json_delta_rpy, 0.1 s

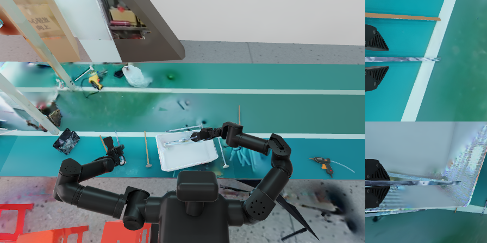R 496 -23 108, 18 59 -79, 91 22 36, 9. L 440 500 53, 53 24 -81, 40 -92 -1, 27. Camera -83 43 1318, 51 1 -86, 1 -100 0

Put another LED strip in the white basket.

{"right": {"position": {"x": -0.2, "y": 0.9, "z": -5.4}, "rotation": {"roll": 0.0, "pitch": -0.1, "yaw": 0.1}, "grip": 0.00}, "left": {"position": {"x": 0.0, "y": 0.1, "z": -2.2}, "grip": 0.26}}
